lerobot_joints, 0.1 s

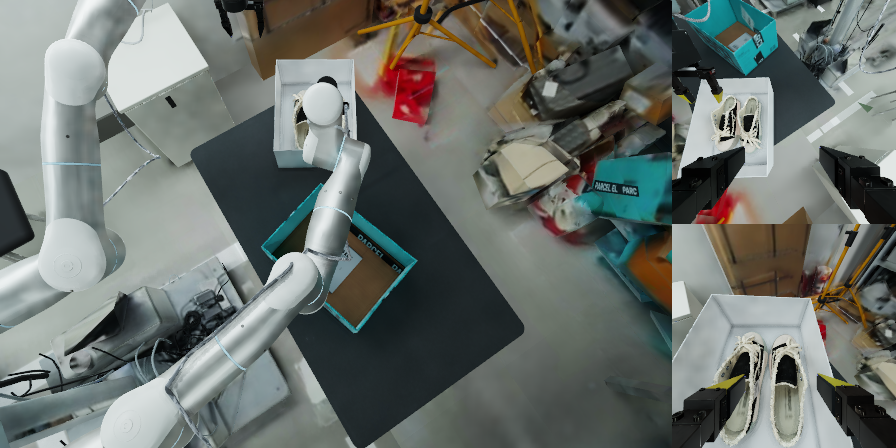R joints -102 -10 -5 36 -70 42 73, 953 405 205, 28 44 -85, 86 -50 2, 79. L joints 115 62 16 28 48 -20 64, 814 658 375, -15 -24 -96, -86 51 0, 84. Camera 615 -214 1309, 14 22 -96, 86 -50 0
{"right_j1.pos": -101.7, "right_j2.pos": -10.2, "right_j3.pos": -4.7, "right_j4.pos": 35.6, "right_j5.pos": -70.3, "right_j6.pos": 42.1, "right_j7.pos": 72.7, "right_grip.pos": 94, "left_j1.pos": 114.8, "left_j2.pos": 61.5, "left_j3.pos": 16.2, "left_j4.pos": 28.2, "left_j5.pos": 48.1, "left_j6.pos": -19.9, "left_j7.pos": 64.0, "left_grip.pos": 99}

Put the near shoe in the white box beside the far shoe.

{"right_j1.pos": -101.5, "right_j2.pos": -10.2, "right_j3.pos": -5.1, "right_j4.pos": 36.0, "right_j5.pos": -70.3, "right_j6.pos": 42.1, "right_j7.pos": 72.7, "right_grip.pos": 93, "left_j1.pos": 114.8, "left_j2.pos": 61.5, "left_j3.pos": 16.2, "left_j4.pos": 28.2, "left_j5.pos": 48.1, "left_j6.pos": -19.9, "left_j7.pos": 64.0, "left_grip.pos": 99}
